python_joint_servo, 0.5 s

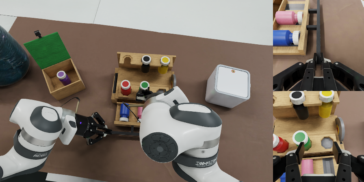R joints 18 -4 27 -133 -63 147 98, 470 -23 178, 70 -1 -71, -2 -100 -1, 59. L joints -41 -13 14 -163 -85 141 138, 322 150 38, 4 -74 -67, -100 -6 0, 11. Camera 181 24 777, 42 4 -91, 13 -99 1
right.servo_j([0.311, -0.065, 0.468, -2.315, -1.105, 2.558, 1.709])
right.gripper.move(0.059)
left.servo_j([-0.712, -0.220, 0.251, -2.837, -1.479, 2.457, 2.412])
left.gripper.move(0.011)

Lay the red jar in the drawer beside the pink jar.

right.servo_j([0.471, 0.255, 0.542, -2.074, -1.419, 2.338, 1.991])
left.gripper.move(0.000)
